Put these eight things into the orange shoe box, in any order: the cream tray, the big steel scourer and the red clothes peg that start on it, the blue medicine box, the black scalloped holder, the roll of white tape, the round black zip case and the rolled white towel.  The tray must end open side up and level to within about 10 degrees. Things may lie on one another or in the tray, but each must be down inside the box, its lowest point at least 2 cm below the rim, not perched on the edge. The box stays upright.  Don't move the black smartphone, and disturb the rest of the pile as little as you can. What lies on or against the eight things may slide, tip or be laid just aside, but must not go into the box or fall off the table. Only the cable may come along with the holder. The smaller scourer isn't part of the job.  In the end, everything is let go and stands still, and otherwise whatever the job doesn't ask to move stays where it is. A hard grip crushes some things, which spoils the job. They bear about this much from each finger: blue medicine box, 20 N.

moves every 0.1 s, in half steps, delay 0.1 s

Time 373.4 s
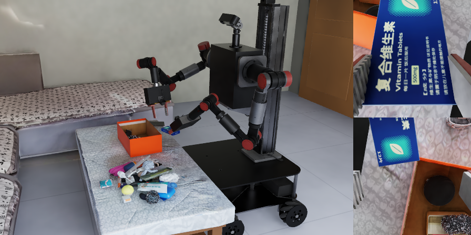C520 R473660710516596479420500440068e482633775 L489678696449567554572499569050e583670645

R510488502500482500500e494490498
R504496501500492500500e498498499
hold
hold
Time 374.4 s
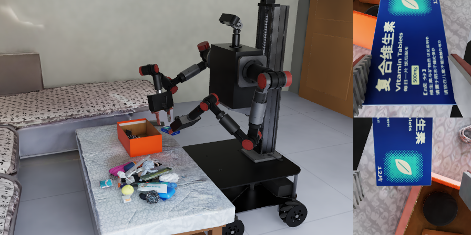C520 R479674707518596479427499432068e485639776 L489678696449567554572499569050e583670645

R507516498
hold
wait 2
R500500500500500500495
R500500500500500500495
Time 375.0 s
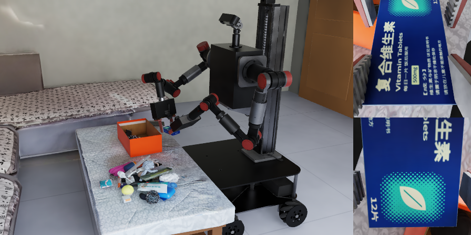C520 R481680706518596479427499431067e489644778 L489678696449567554572499569050e583670645

R500500500500500500494
R500500500500500500494
R500500500500500500494
R500500500500500500494
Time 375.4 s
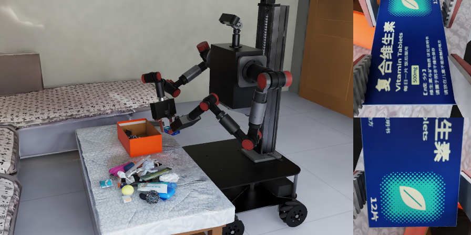C520 R481680706518596479427499431060e489644778 L489678696449567554572499569050e583670645

R500500500500500500494
R500500500500500500494
R500500500500500500494
R500500500500500500494
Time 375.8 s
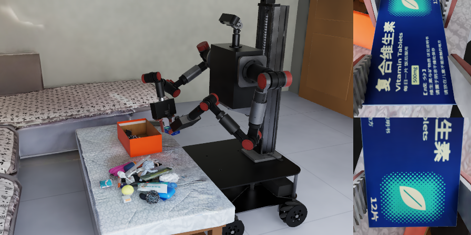C520 R481680706518596479427499431053e489644778 L489678696449567554572499569050e583670645

R500500500500500500494
R500500500500500500494
R500500500500500500495
hold
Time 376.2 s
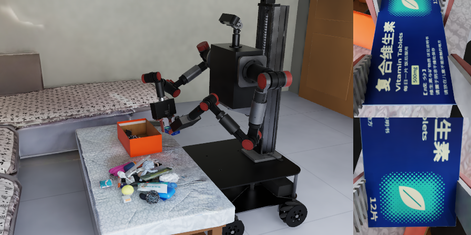C520 R481680706518596479427499431050e489644778 L489678696449567554573499569050e583670645

R500500500500500500507
hold
hold
hold
